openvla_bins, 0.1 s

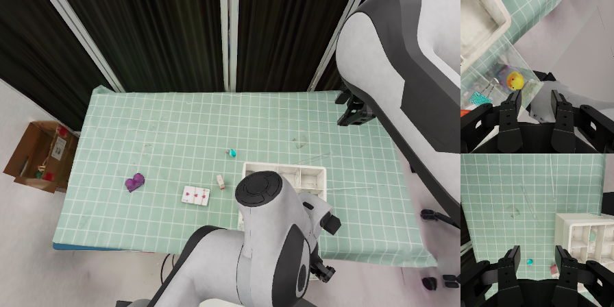R 241 -94 522, -2 38 93, -8 92 -38, 46. L 182 252 550, 44 63 64, 58 34 -74, 40. Camera 842, 1 -38 -93

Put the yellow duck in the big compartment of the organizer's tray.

129 126 127 128 128 128 138 129 129 129 128 130 129 120
